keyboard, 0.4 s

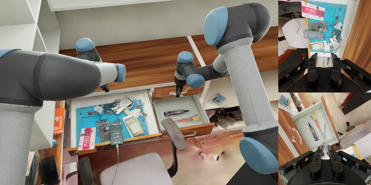R 234 1061 884, 0 100 0, -24 0 -97, 15. L -174 898 800, 20 98 6, -27 0 96, 42. Camera 1431, 0 77 64, 100 0 0

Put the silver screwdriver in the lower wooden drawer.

R> a6 f41 w22 q3 x15
